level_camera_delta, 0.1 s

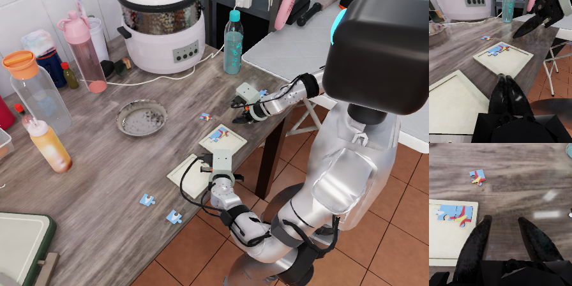R 86 714 697, -50 74 45, 65 -2 76, 43. L 24 729 528, 4 36 93, 100 0 -4, 0. Camera 741, 0 78 63, 100 0 0

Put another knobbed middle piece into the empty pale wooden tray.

R542494552503493507501 L501503498497501499501
